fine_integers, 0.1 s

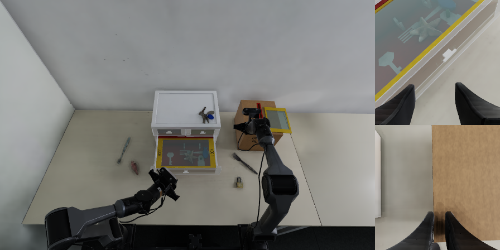R 469 -305 204, 50 -7 -86, -9 -100 2, 10. L 216 72 169, 64 -39 -67, -65 -73 -19, 40. Camera -100 12 1055, 57 -1 -82, 1 -100 2
46881,-30523,20399,29865,-1297,8074,1004,21576,7184,16905,25390,-10873,12240,3979

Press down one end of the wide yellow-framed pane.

42992,-22490,20617,30289,-1055,8133,808,22631,10058,19267,22093,-15956,14967,3878
